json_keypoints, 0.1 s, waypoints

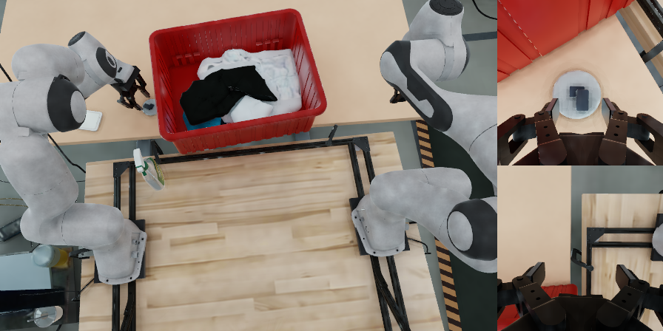R 330 -471 302, -1 -1 -100, -100 3 1, 85. L 515 367 51, -19 -34 -92, -89 46 1, 52. Camera -183 5 1217, 32 -2 -95, -10 -100 -1
{"right": {"points": [331.5, -469.1, 421.7, 382.5, -472.3, 301.1, 277.6, -469.2, 302.3]}, "left": {"points": [537.8, 407.8, 161.7, 483.3, 383.2, 51.7, 546.8, 350.2, 50.9]}}

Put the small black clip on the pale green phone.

{"left": {"points": [531.7, 404.3, 150.9, 479.0, 381.3, 39.6, 543.0, 348.3, 39.4]}}
